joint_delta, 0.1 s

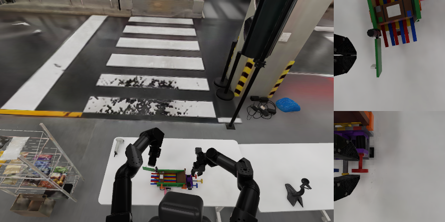R joints -77 -36 102 -68 -144 47 -50, 463 -206 92, 0 1 -100, -3 -100 -1, 25. L joints -91 7 -113 -35 -31 -69 -50, 534 137 191, 3 17 -98, 21 96 18, 0. Camera -95 78 1398, 69 -4 -72, -2 -100 3

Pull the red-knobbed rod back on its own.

R507508505514512498508499 L499500495499503501501500
